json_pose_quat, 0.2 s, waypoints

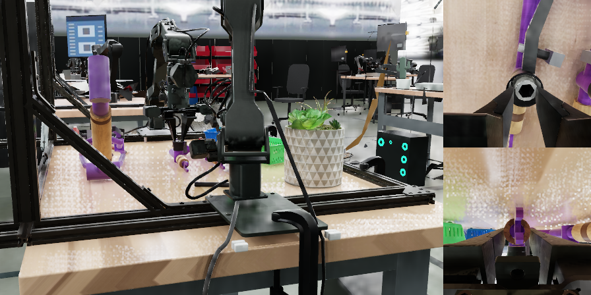R 76 -42 22, -5 85 -52, -100 -7 0, 26. L -16 19 75, 0 6 -100, 100 8 1, 18. Camera -283 -1223 269, 30 94 -17, 95 -30 0
{"right": {"position": [0.076, -0.042, 0.022], "rotation": [0.336, -0.636, 0.595, 0.357], "gripper": 0.026}, "left": {"position": [-0.016, 0.019, 0.075], "rotation": [0.020, -0.676, -0.736, -0.022], "gripper": 0.018}}

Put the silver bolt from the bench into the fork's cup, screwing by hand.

{"right": {"rotation": [0.336, -0.637, 0.595, 0.357], "gripper": 0.000}, "left": {"position": [-0.015, 0.019, 0.075], "rotation": [0.018, -0.678, -0.735, -0.022], "gripper": 0.015}}
